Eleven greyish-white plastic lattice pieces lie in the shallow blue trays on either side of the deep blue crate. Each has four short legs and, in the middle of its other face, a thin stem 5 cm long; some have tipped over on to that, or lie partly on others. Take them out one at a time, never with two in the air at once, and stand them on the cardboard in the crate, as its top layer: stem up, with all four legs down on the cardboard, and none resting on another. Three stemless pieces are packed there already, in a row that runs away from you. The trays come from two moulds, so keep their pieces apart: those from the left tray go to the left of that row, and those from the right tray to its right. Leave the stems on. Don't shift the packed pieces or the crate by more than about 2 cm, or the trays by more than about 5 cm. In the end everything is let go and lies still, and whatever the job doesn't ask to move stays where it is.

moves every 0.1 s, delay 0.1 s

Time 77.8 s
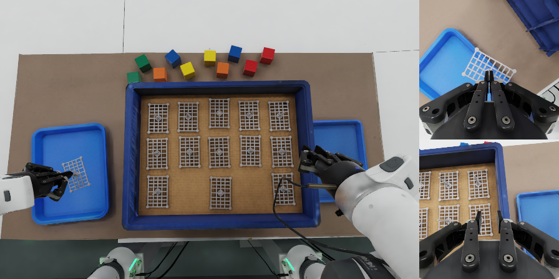C583 R567631257497589545600506494030e609585116 L397653238513598516577500436004e395587108

R545491511463495513500 L570440497499511501496
R548491514464496513500 L579449497499511500496
R550491517474497510500 L587463496498511499496
R551491520484498507500 L591473496498511498496
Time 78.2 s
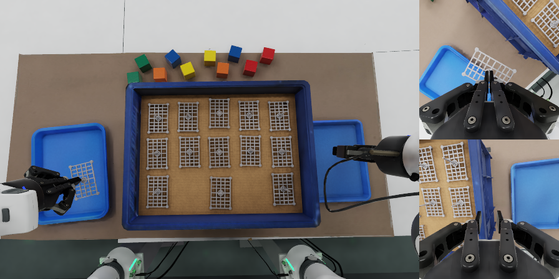C583 R585630255486599508599515494030e609582133 L418634235513598515570502428004e394587108

R542491517493499504500 L594486497498511498496
R532490510497499504500 L596496499497511499496
R515490505499499503500 L597503500497511499496
R504490502500499503500 L599506501497510499496
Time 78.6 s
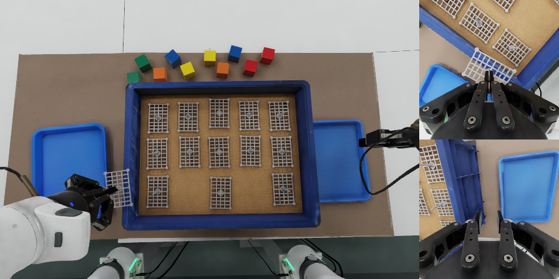C583 R601630260484599498598516493030e608582145 L445628230514598514561503421004e395586110

R496492502501499503500 L599510503497509498496
R494494503501499503500 L598512504498507498496
R494495503500500503500 L580522506498505497496
R494495503500500503500 L563530507497503497496
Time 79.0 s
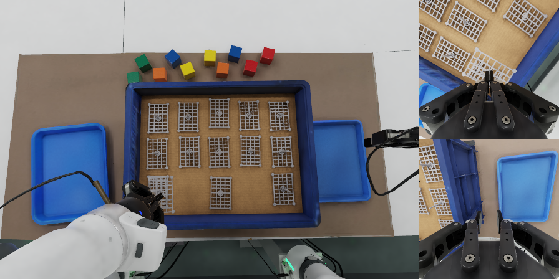C583 R602629260484599498598516493030e608582146 L472631226514598513555503416004e399584117

R496496502 L539535508497502497496
R498497502 L522536508497501497496
R499499502 L512535506498501497496
L508533504499500497496
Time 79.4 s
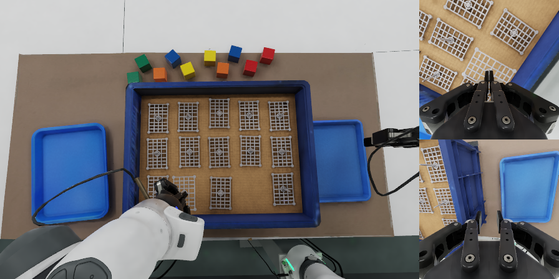C583 R601628260481598498598519493030e608582146 L483639227514598511553502415004e402583123

L507528502499501497496
L507525501499501497496
L506521501499501497496
L506518501499501497496
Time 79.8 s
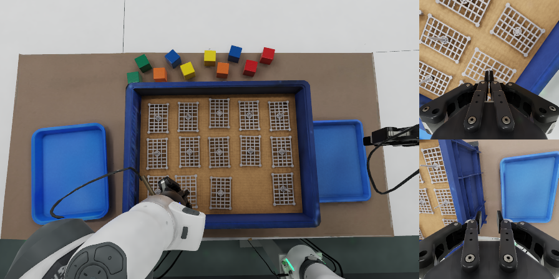C583 R601628260481598497598519493030e608582147 L483647227514598511553501415004e402583123

L506513502
L506509502
L506506502
L506505502
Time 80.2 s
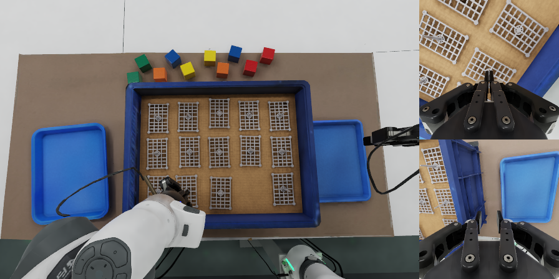C583 R601628260481598497598519493030e608582147 L483649226514598510554501416004e402583123

L506505502
L505505502
L503504502
L502502502
